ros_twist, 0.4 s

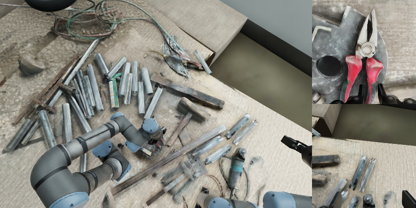R 373 -421 545, 52 1 -86, -1 -100 -1, 87. L 214 87 83, 2 -19 -98, 96 -29 8, 24. Camera 52 37 1258, 29 14 -95, 45 -90 0

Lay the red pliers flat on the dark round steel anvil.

right_twist: {linear: {x: 0.000, y: 0.000, z: 0.000}, angular: {x: 0.00, y: 0.00, z: 0.00}}
right_gripper: {position: 0.087}
left_twist: {linear: {x: -0.008, y: 0.042, z: 0.214}, angular: {x: 0.00, y: 0.00, z: 0.00}}
left_gripper: {position: 0.024}
